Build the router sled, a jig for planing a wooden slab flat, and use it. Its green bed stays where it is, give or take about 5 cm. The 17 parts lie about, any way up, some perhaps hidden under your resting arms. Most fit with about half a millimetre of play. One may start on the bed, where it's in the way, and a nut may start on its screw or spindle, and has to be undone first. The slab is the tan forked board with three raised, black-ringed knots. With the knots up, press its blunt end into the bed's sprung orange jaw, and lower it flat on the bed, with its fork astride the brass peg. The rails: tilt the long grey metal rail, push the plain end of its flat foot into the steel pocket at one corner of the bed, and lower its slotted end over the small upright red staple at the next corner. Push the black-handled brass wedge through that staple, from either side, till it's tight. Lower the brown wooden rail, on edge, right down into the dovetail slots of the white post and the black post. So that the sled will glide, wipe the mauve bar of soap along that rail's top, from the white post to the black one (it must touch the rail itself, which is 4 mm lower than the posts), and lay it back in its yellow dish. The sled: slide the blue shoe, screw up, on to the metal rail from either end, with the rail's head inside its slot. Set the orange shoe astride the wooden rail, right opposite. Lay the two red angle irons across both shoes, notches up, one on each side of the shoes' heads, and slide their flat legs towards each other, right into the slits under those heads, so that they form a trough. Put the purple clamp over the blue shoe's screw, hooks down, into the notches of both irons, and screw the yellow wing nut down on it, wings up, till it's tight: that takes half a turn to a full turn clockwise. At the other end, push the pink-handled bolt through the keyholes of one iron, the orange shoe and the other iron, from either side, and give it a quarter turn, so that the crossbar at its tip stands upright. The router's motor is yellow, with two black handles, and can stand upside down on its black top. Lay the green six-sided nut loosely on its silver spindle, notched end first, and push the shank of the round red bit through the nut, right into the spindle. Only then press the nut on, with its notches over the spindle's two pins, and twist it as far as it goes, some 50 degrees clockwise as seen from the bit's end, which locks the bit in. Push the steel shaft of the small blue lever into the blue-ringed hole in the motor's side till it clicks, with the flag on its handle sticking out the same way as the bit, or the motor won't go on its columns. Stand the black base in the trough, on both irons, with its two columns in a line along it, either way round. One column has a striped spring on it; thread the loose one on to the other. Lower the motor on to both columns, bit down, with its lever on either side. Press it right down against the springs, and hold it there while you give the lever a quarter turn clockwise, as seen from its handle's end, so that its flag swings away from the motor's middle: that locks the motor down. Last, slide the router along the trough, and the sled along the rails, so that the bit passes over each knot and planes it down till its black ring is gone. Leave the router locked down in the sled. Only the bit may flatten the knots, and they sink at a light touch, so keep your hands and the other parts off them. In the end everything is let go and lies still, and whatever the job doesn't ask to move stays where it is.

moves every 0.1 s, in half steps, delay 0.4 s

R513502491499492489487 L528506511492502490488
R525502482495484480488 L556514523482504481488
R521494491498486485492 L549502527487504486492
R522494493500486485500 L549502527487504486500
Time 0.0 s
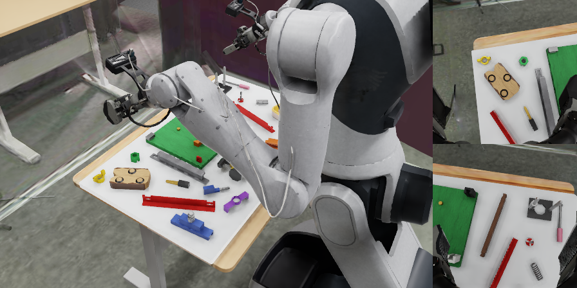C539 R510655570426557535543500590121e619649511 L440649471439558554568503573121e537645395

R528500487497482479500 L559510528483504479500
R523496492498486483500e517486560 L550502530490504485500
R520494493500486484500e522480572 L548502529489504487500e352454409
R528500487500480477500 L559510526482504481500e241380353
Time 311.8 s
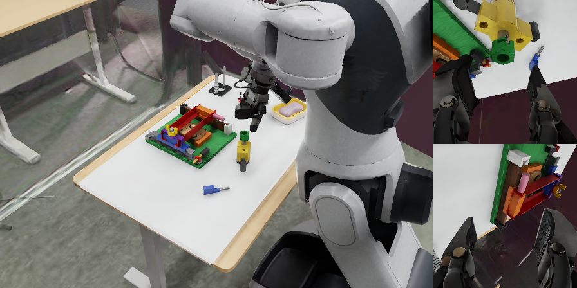C539 R527687557457571444475431432062e606582578 L523685496477596487544498410054e491580460

R500518516523528492500
R498520516523526492500
R498522514523526490500
R497520512521526489500
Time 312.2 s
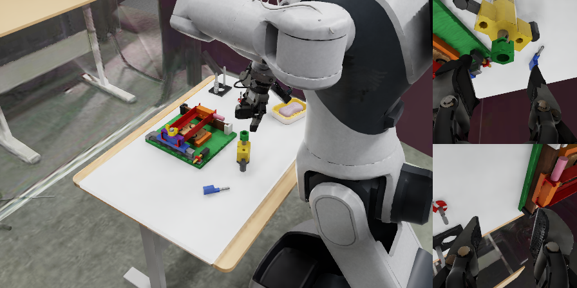C539 R527691562453582468455447429055e610579578 L523685496477596487544498410054e491579460

R495520511521526489500e480522499
R496522514523526490500e474528497
R496524509523528490500
R497524510523526490500
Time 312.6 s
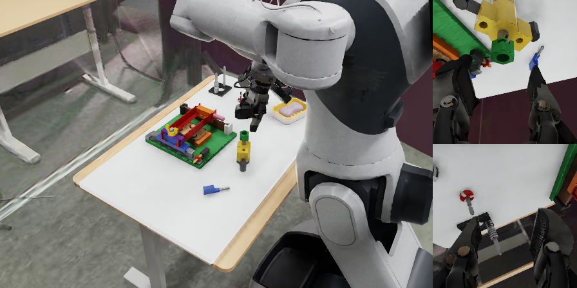C539 R527696568455589494436463432055e608580578 L523685496477596487544498410054e491579460

R494514498512512495500
R496514501510512494500
R499514512514518493500
R494514507514516493500
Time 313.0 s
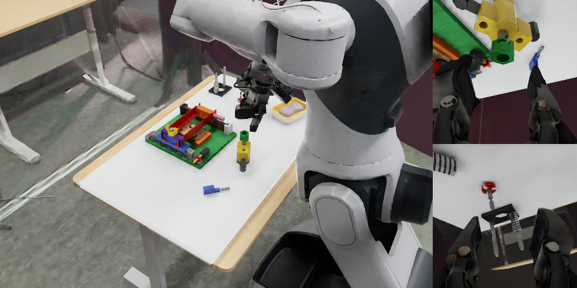C539 R527700573464591519420481443055e603585578 L523685496477596487544498410054e491579460

R496510501507508496500
R496508501507506498500
R498510508509512496500e467506491
R497512505512512495500e457508489
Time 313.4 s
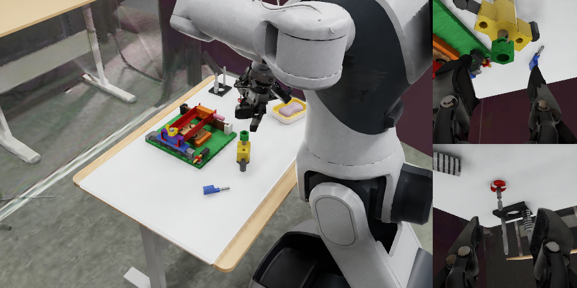C539 R527702575471590532413490451055e597589577 L523685496477596487544498410054e491579460

R494510507512510495500
R497508503507508496500
R498504499
Re488496497
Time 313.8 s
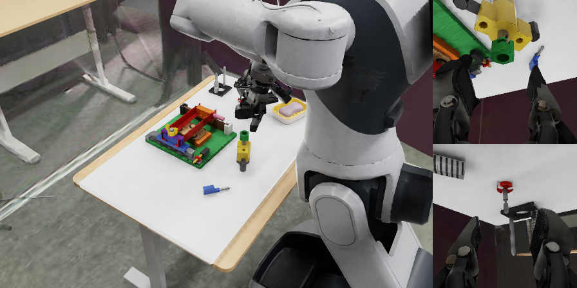C539 R527704577477589540409495458055e593592575 L523685496477596487544498410054e491579460

Re488494499
hold
hold
hold
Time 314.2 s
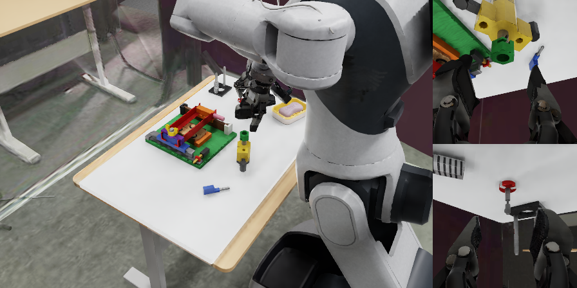C539 R527706577481588544408499462055e588594574 L523685496477596487544498410054e491579460

hold
R493510513502500501476
R487520526502500501476
R492516521500500500485
R496516514
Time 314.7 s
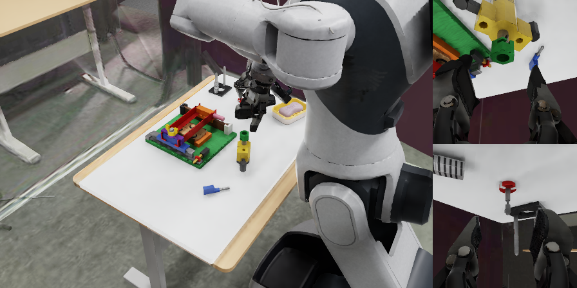C539 R527705577481587544408499462055e587593574 L523685496477596487544498410054e491579460

R495518513e477496492
R497514510e477494494
R496510509
R496512507
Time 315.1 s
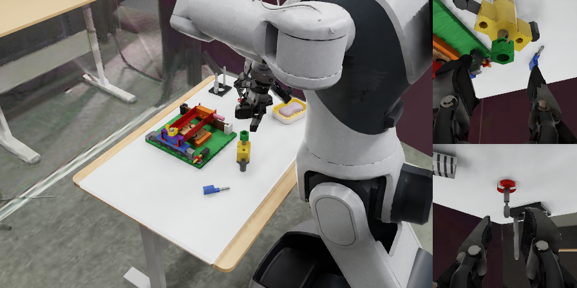C539 R525708581480587545408499462032e585594573 L523685496477596487544498410054e491579460

R498514506
R501514504
R498514506
R498514506
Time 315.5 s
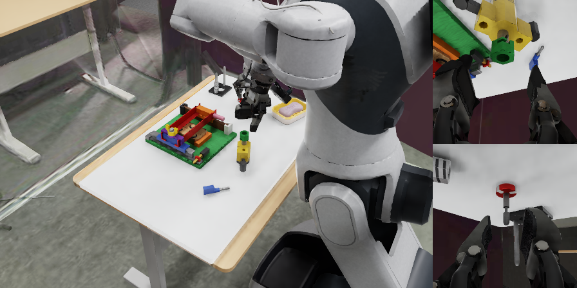C539 R524711583480587545408498462032e582594572 L523685496477596487544498410054e491579460

R499510502
R500506500500500500467
R502504499500500500467e490496497
R502502499500500500480e492496498
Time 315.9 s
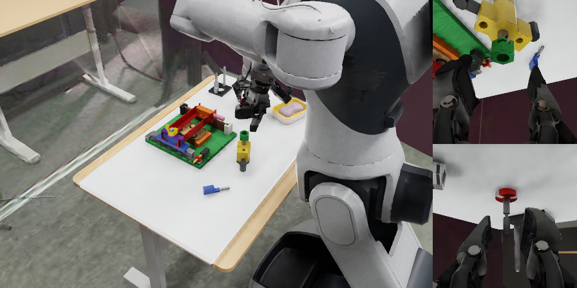C539 R523713585480587545408499462032e581595571 L523685496477596487544498410054e491579460

R500500500501498498494
R500500500501500498494
R500500500500500500494
hold
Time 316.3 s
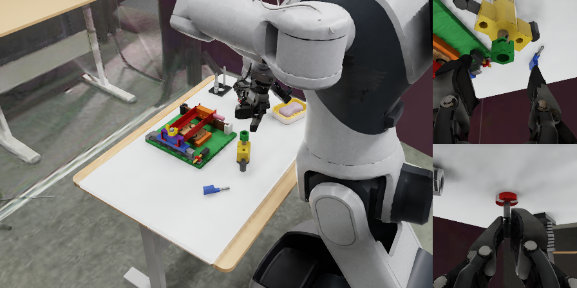C539 R523714585480587545407498462007e580595571 L523685496477596487544498410054e491579460

hold
hold
hold
R499470496496500499494 L490496499515506500500
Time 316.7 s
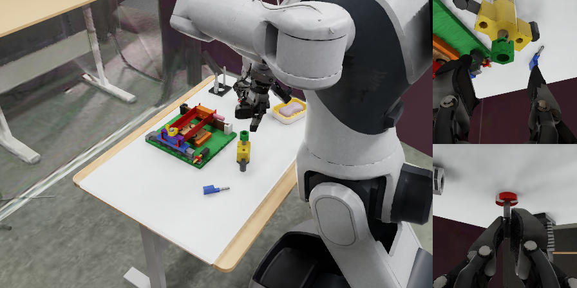C539 R523714585480587545407499462007e580594571 L523685496477596487544498410054e490579459

R498442491494500500494 L482490499528512497500
R494450498 L483492493519510497500
R489470479482502504494 L483492493521510497500
R487480453467504502494 L480492497530512496500
R479474447462504504494 L474490489533514494500
R478472449462504504494 L474488489532514496500
R482474450460504504494 L474488489534516497500
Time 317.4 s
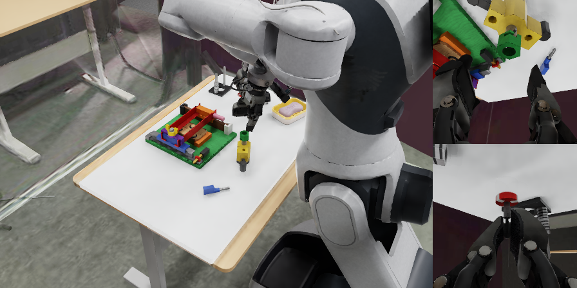C539 R523707583480589541408497462007e583589573 L521683497479598503538511408054e485576453

R480474449462506504494 L476490490535516495500
R480476451462506504494 L474492487533514494500
R480478449462504504494 L474490489532514496500
R482478452462504504494 L474490489532514496500e476504427
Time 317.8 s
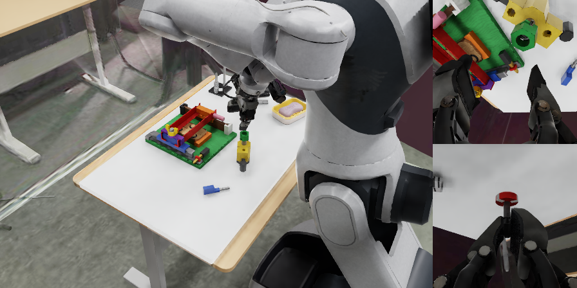C539 R521703571480597515407485467007e586585575 L517681497484594529529533410054e477572442

R480476449460504504494 L474492487532514496500e478508426
R480478449462506502494 L475494485533512494500
R482480450462506502494 L477494486533514494500
R483480446460504504494 L474496487532514496500
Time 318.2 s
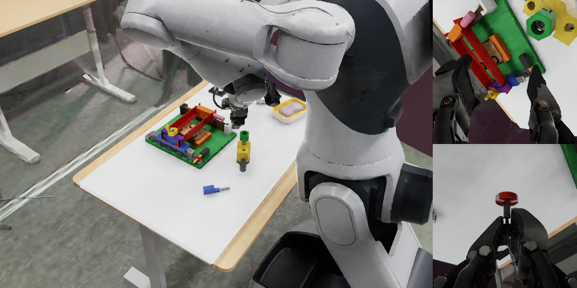C539 R517699559477597487407475475007e589583576 L512678497492584554520555419054e471569430

R483480448460504502494 L472498489530512496500
R483482446460504502494 L473498487530514496500
R481482445462504504494 L472496489532514496500
R484482444462504502494 L472496489532512496500e501538451
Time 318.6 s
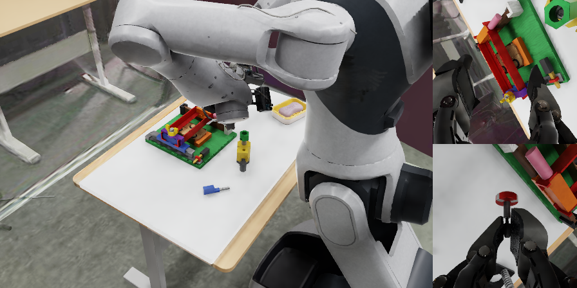C539 R514694547475588461407467486007e589585576 L508674497502567574515573434054e468571416

R484482444460502502494 L474498489532514496500e503548449
R482482444460502502494 L482502491519506497500
R484484444460504502494e490548485 L489506495
R484482442460504502494e490550483
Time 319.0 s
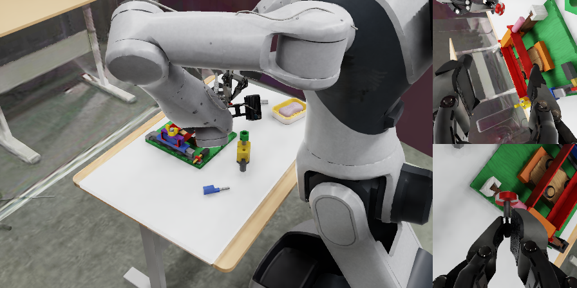C539 R511689536471573438407463499007e587589575 L503671496513546588511587452054e467575408

R484482442460504502494 Le503510480
R485484446462504502494 Le504512476
R487486455468502502494
R489490462475502502494
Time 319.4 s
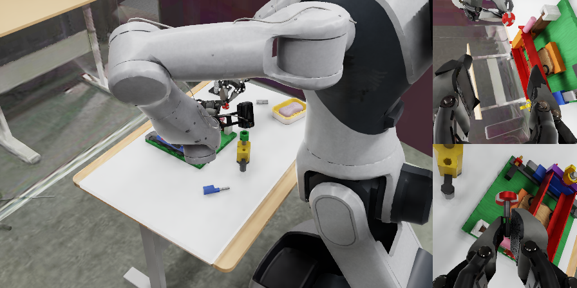C539 R507685525469552420408463512007e585596572 L500671495517536592511592462054e468580401

R492494477487502501494
R494496482489500501494 L502504499
R492492481487500501494
R493494480485502500494 Le502508484
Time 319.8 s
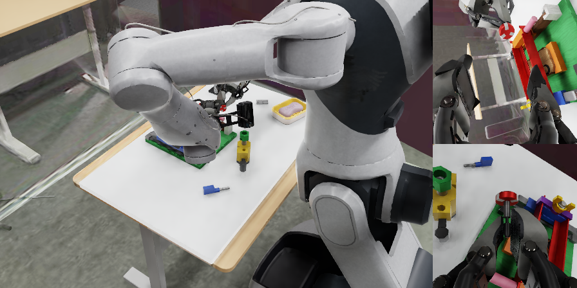C539 R505681515466531411409466523007e582604569 L500671495517536592511592462054e468582399

R494494482487502501494 Le503508482
R496496484490500499494
R493494486489500501494
R493494486489500501494
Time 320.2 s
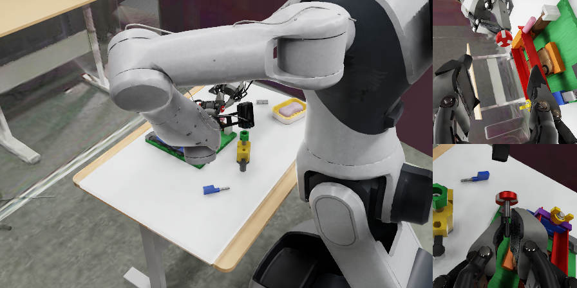C539 R504680511465522409409467526007e580607566 L500671495517536592511592462054e468582399

R495496488494502500494
R498498493
R499498496
hold
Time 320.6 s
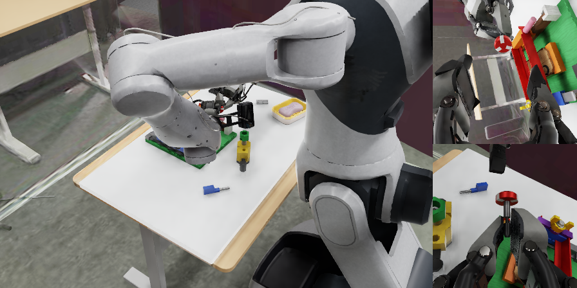C539 R503679509465515408410469529007e579610565 L500671495517536592511592462054e468583397

hold
hold
hold
hold
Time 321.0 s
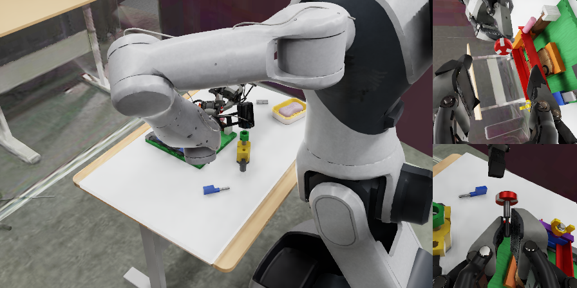C539 R503678507464514408410469530007e579611564 L500671495517536592511592462054e468583397

hold
L504506516500500500484
L506512531500500500484
L507510527500500500489
L507508522
L505510522
L506506518e503518505
L504506516e504516501
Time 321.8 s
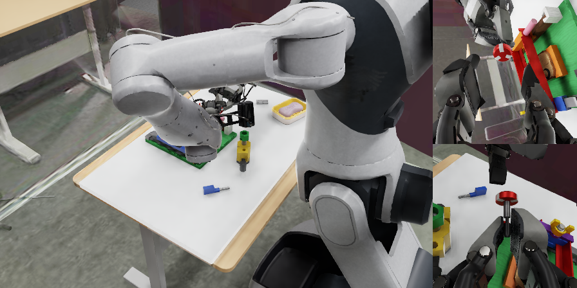C539 R502678507464513408410469530007e579611564 L501672498517536592511592462040e468585400

L502504515
L502504515
L503504513
L503504513
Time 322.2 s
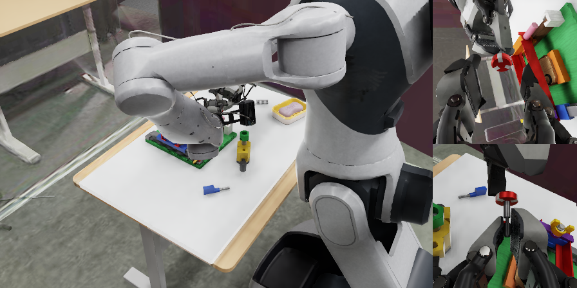C539 R502678507464513408410469530007e579611564 L502674502517536592511592462039e469587402

L505506514
L503504511
L501502504501500498461
L499500502501500498461
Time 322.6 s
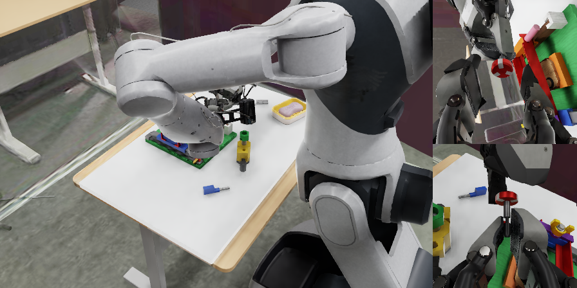C539 R502678507464513408410469530007e579611564 L502675504517536592511592462039e469589404

L500500500500500500474
L500500500500500500478
L500500500500500500478
L500500500500500500478
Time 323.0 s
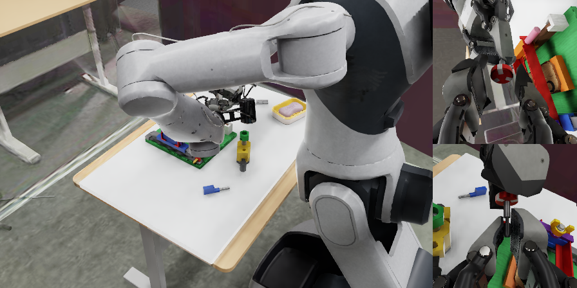C539 R502678507464513408410469530007e579611564 L503676506518535592511592462024e469590405

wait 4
R500498500500498500514
R500498500500498500511
R500500500500500500508
hold
hold
hold
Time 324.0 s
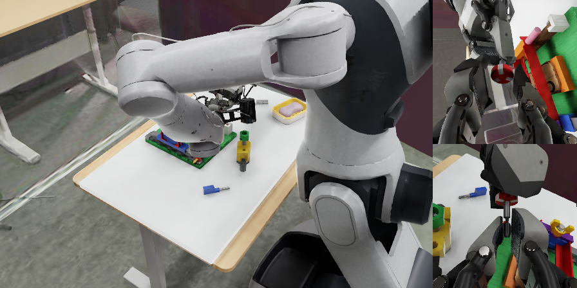C539 R502678508464513407410469530012e579611564 L503675506518535592511592463022e469590405

R507500520
R513496537
R515498543
R510500525
R509500521
R509498521
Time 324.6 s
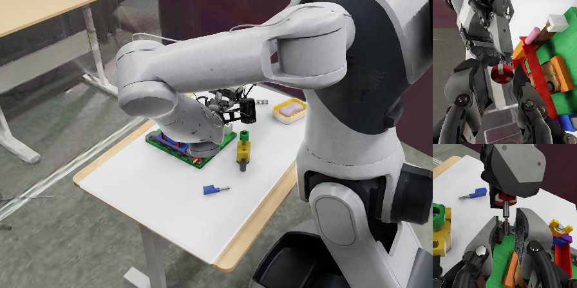C539 R503677509465512407410469530016e579611564 L503676506518535592511592462022e469590405

R508500523
R508500519
R506500516
R506500516
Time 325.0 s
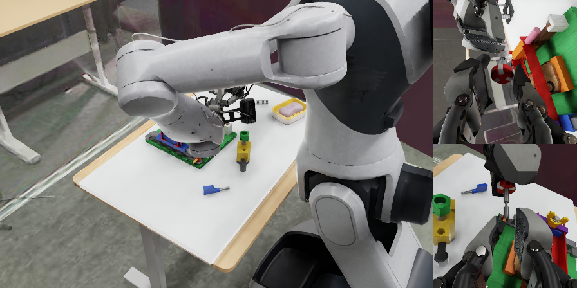C539 R505677515464512407410469531016e581610566 L503676506518535592511592462022e469590405

R507500514
R507500514
R504500509e510504503
R503502505e510504501
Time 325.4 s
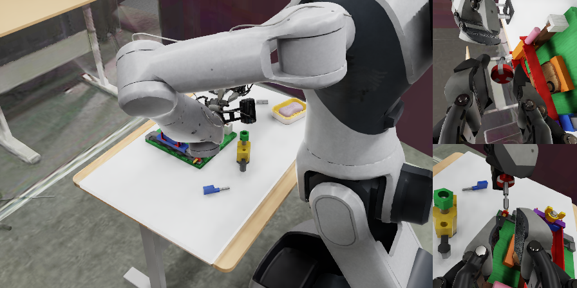C539 R506676518464513407410469531016e582609566 L503676506518535592511592462022e469590405

hold
hold
hold
hold
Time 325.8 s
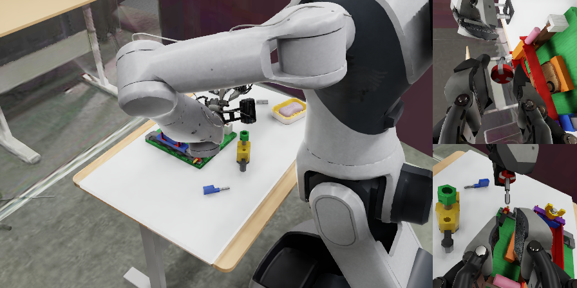C539 R507676520465513407410469530016e583609567 L503676506518535592511592462022e469590405

R519498505507494514540 L509500496484500504490
R539494510511488528540 L517500492469500506490
R550492515512488532540 L526488494467504506490
R552494516512488532540 L524490494467504508490
R554494514512486532540 L524492494467504508490
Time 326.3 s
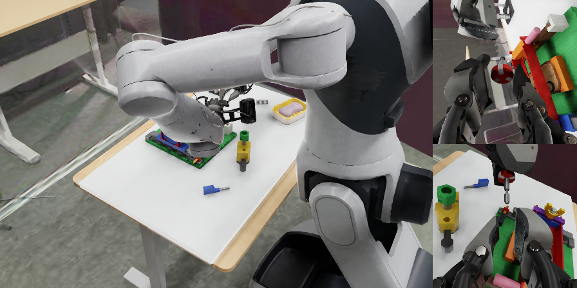C539 R508676520465513407410467529022e584609567 L503676506517538591511591460022e469589406

R552494516514486535536 L526490494467504508490
R552494516514486535520 L525488498467504508490
R552494516512486532509 L527488499469504508490e503474534
R552494514512486532500 L525490498469504508490e505480536
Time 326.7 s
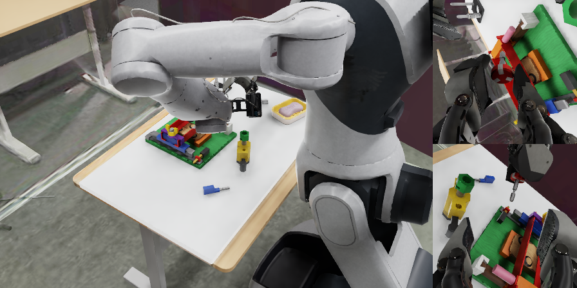C539 R518675522470514406418445517080e589607570 L506677503515561578506578438022e468580409

R552494514512488532500 L528490497467502506490
R552492516512488532500 L527490499467502508490
R552494516514486533500 L527490499467504508490
R552494516514486533500 L523494500467504508490
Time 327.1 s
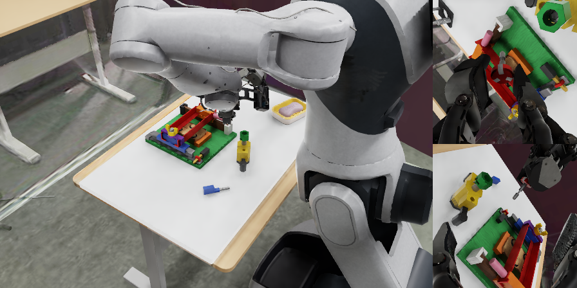C539 R528674525476517404434425503108e595604572 L511677500512580559500559419022e468573416

R546494514513488530500 L520494501471504509490
R530496510508494519500 L514496504482502506490
R525496507504494516500 L512498503487502503490
R526496505506494518500 L509504498484500504490
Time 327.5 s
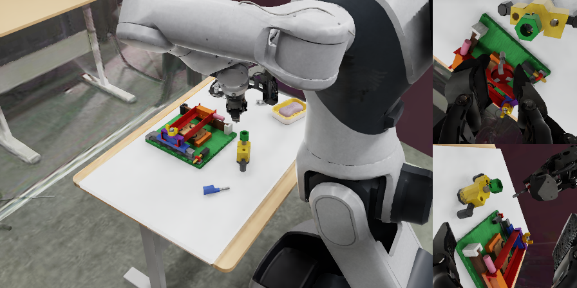C539 R538674528482522404454412489108e602601575 L516677498508593535497535407022e470569427

R525496507506494516500 L512502501484502504490
R519496507505496512500 L510502503487502503490
R514496504504496509500 L505500503491500502490e508508517
R506496502502498507500 L508502500489500503490e509510519
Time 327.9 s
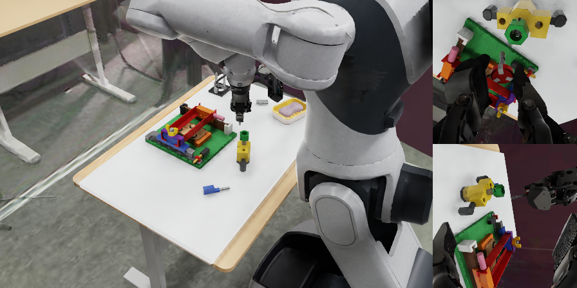C539 R545673530484525404469407481108e607599576 L518677497505598520494520402022e474567436

L515506498485500502490
L517508498482502504490
L513508499482502504490
L510504501491502502490
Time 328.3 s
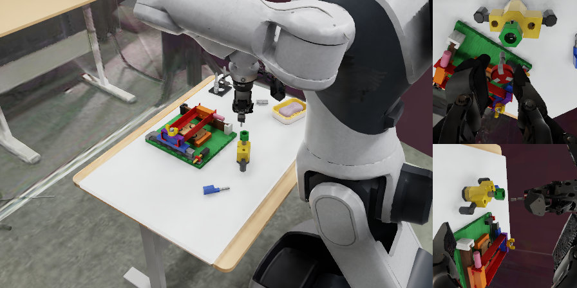C539 R549673531484527405477405477108e610597576 L519678496502599510493510401022e477567442

L503500503
hold
hold
L502508501498500499490
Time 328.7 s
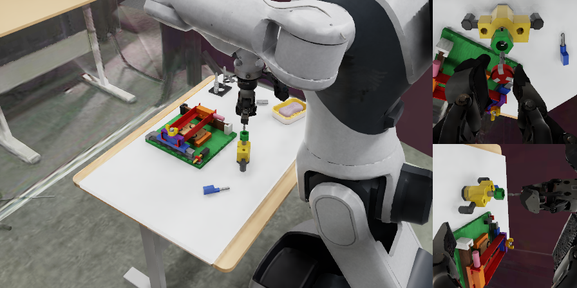C539 R549673531484527405478405477108e611597576 L522679495500600499492499400022e480568448

L502514501
L504516501496500499490
L502516499
L502516499496498499490
L502518499e512500516
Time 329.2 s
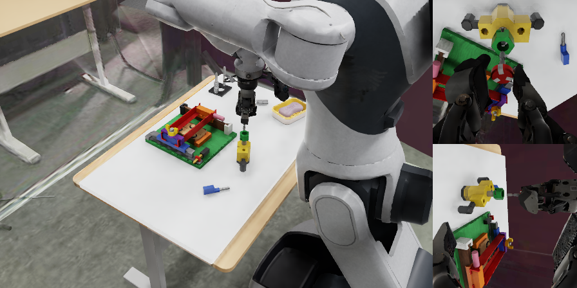C539 R549672531484527405478405477108e611597576 L522679496499600498492498400022e481568449

L502512499e512494516
L498504499
hold
hold
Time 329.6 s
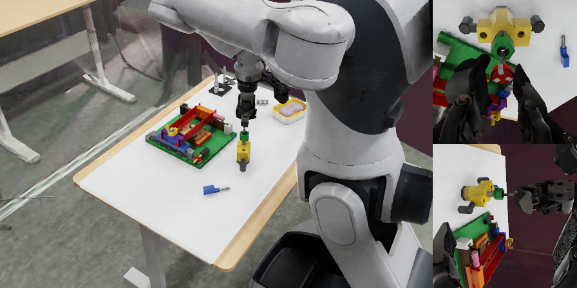C539 R549672531484527405478405477108e611597576 L522682496500600496493496400022e482570450

hold
L500504500
L500508500
L500512500
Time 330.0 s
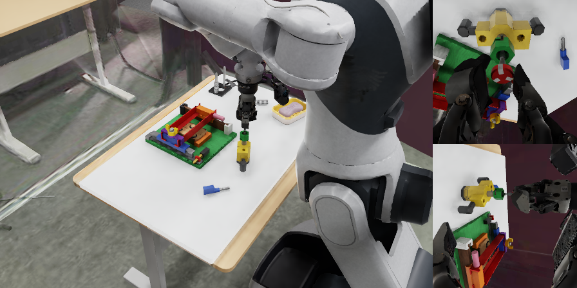C539 R549672531484527405478405477108e611597576 L522683496500600495493495400022e483570452

L502512499
L502512499
L502512499e508498510
L502512499e510496511
L498510499
L498510499
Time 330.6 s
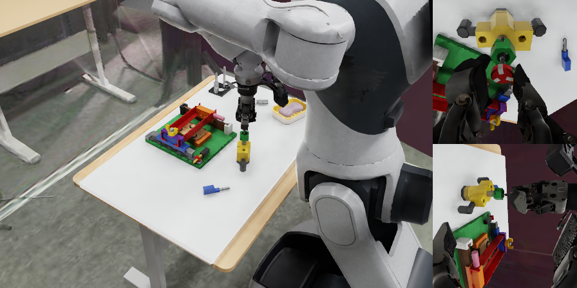C539 R549672531484527405478405477108e611597576 L522685496499600495493495400022e484570452

L500510500
L502510499
L502512499
L501512498
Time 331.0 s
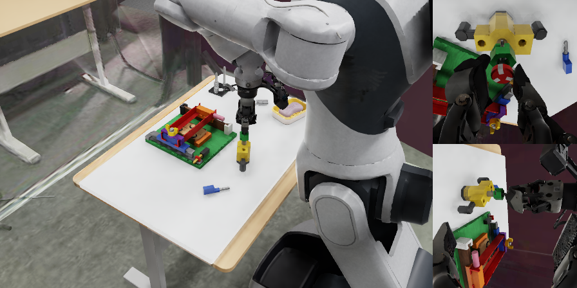C539 R549672531484527405478405477108e611597576 L522687496500600495493495400022e485570454

L501512498
L501508498
L502504499
hold
